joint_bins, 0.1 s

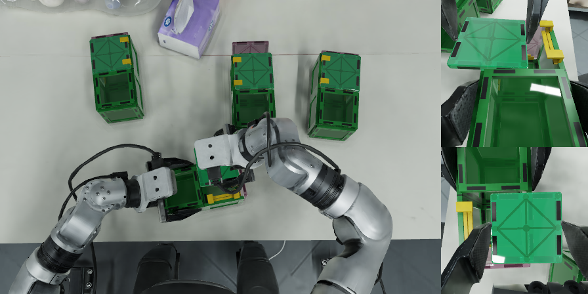R joints -74 -42 53 -5 18 44 70, 278 -8 96, -8 51 -86, 97 23 5, 70. L joints -16 46 -15 -28 -25 35 -49, 234 37 76, 21 -85 -48, -97 -23 0, 81. Camera 123 -20 860, 24 1 -97, 4 -100 0

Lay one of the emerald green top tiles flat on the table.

124 128 127 130 129 130 131 177 128 128 128 128 128 128 128 197
